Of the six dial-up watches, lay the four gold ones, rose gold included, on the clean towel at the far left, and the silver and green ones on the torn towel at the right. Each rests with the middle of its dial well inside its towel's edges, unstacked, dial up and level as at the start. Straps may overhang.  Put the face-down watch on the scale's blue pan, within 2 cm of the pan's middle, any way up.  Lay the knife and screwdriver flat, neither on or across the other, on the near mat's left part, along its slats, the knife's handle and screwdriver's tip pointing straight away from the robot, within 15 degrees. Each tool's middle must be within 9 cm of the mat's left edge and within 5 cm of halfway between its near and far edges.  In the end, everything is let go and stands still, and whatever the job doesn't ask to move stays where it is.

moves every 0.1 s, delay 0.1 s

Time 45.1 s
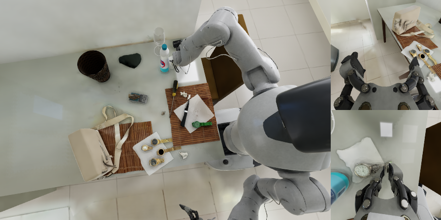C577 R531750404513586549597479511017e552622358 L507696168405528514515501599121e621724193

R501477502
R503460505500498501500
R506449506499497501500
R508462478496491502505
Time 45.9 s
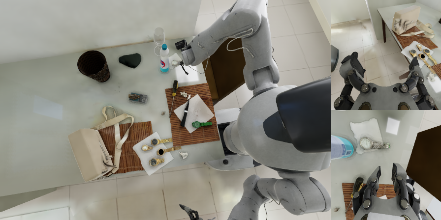C577 R536732386501591542592483536031e567603352 L507696168405528514515501599121e621724193

R510501432492480499505
R510501432492480498506
R510502433492480498500
R510502433493479497507e500498494
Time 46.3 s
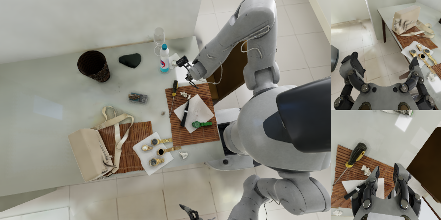C577 R539733358492595530578488561038e570599347 L507696168405528514515501599121e621724193

R510502433493479497505
R510502431493479496507
R511502432493479495500
R512503432493479495507
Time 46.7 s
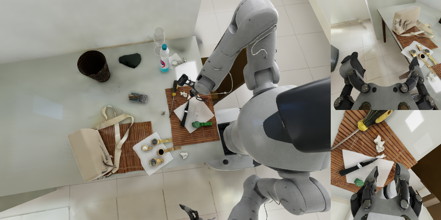C577 R543734331489598517557492582046e568599344 L507696168405528514515501599121e621724193

R512503433494479495500
R512503433495479494506
R511503432495479493500e477513477
R511508436495480494506e474518476
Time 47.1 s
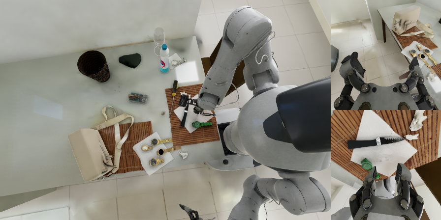C577 R547735304493600506531496595053e561602335 L507696168405528514515501599121e621724193

R510512440495481494500
R509521460498487495500
R505528475499492497500
R504520490500496498500
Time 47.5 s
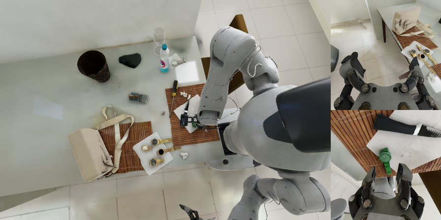C577 R550741284499600500509500600058e553609325 L507696168405528514515501599121e621724193

R503507497
hold
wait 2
R499510501
R499519502
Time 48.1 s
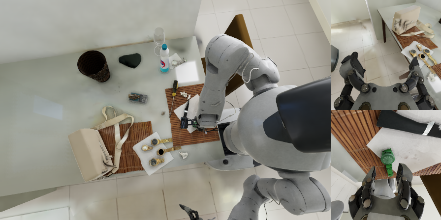C577 R550745282500600500507500600058e549613322 L507696168405528514515501599121e621724193

R501521504
R501519504
R501516503
R501514502
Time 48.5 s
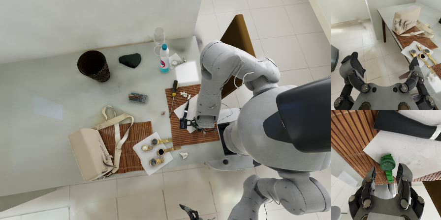C577 R550752283500600499507501600058e546618319 L507696168405528514515501599121e621724193

R501508501501501500469
R500504501501501500469
R500501501500500500479
R500501501500500500484
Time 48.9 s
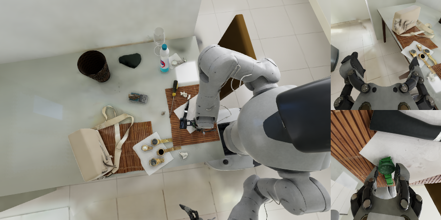C577 R550754283500600500508500600044e544620318 L507696168405528514515501599121e621724193

R500494501500500500484
R500487501500500500484
R500476500
R499470499e513480519
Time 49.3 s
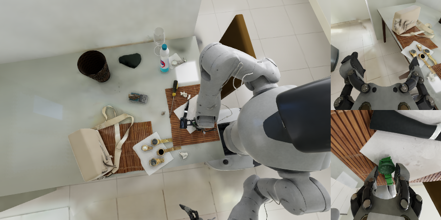C577 R550751283500600501507499600044e546617320 L507696168405528514515501599121e621724193

R498468498e514481521
R499469497
R499481498
R499493499
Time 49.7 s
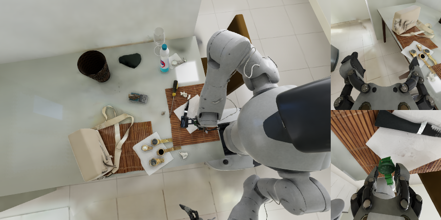C577 R550740283500600500507500600044e551610326 L507696168405528514515501599121e621724193

hold
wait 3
R497500514500493499490
R493500528500486499490
R488500548501480500490
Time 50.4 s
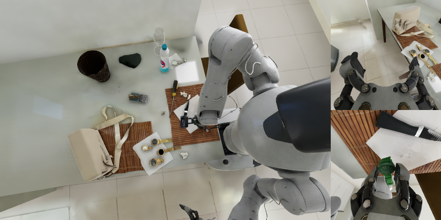C577 R549739286500600500499500600044e553609330 L507696168405528514515501599121e621724193

R486500560500475500490
R486499568500474500490e521493546
R486499570501475500490e523493542
R487499568500476500490
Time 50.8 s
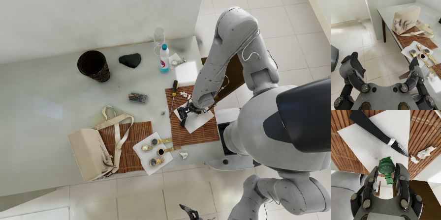C577 R544739310500600500460500592044e559606344 L507696168405528514515501599121e621724193

R487499569500477500490
R488499571501479500490
R489499571501480500490e520500526
R490500571501481501490e519503529
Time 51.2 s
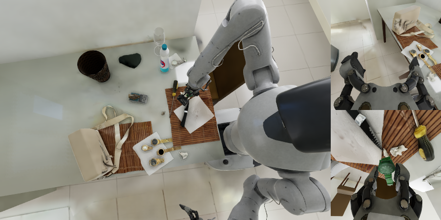C577 R540739337501600500429501571044e567604354 L507696168405528514515501599121e621724193

R490500570500482501490
R489500569500481500490
R487500570501481501490
R483500569500479501490
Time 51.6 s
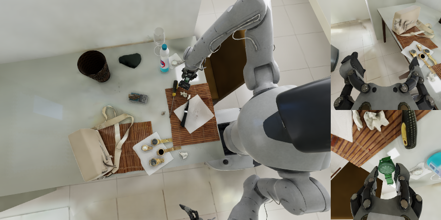C577 R536739364500600500411500545044e573606364 L507696168405528514515501599121e621724193

R481500567500477500490
R476501567500475501490
R474502564500473501490e502531529
R472504563500473500490
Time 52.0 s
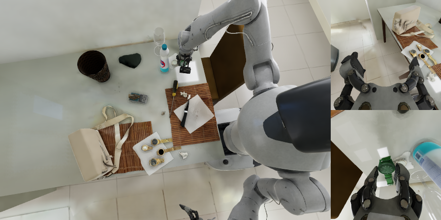C577 R528739391500600500400500508044e575614373 L507696168405528514515501599121e621724193

R471505560500473500490
R479517545500481500490
R489530529500490500490
R498534512500496499490
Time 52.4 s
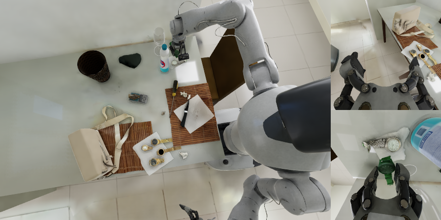C577 R517742411499600500403499475044e570627380 L507696168405528514515501599121e621724193

R502531504
R502523500
R502518500
R501509501
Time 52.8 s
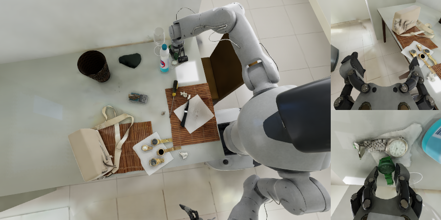C577 R517753413500600500404500473044e567636381 L507696168405528514515501599121e621724193

R500504501
hold
hold
hold
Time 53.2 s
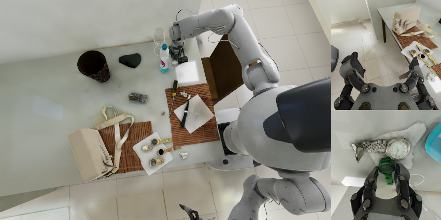C577 R517755413500600500404500473044e566637382 L507696168405528514515501599121e621724193

hold
R500499500500500500514
R500499500500500500511
R500488500500500500509
